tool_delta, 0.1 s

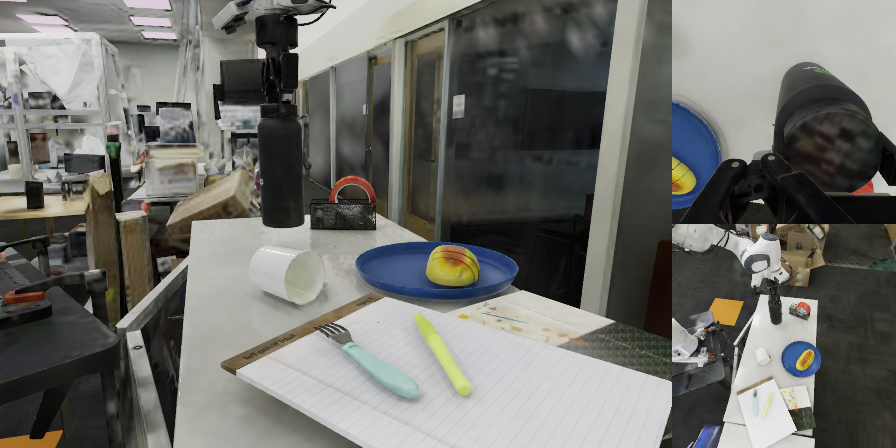R -105 -12 889, 0 100 -1, -43 1 90, 67. Camera 238, 0 22 98, 100 0 0

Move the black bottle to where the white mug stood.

R480470499500499500460
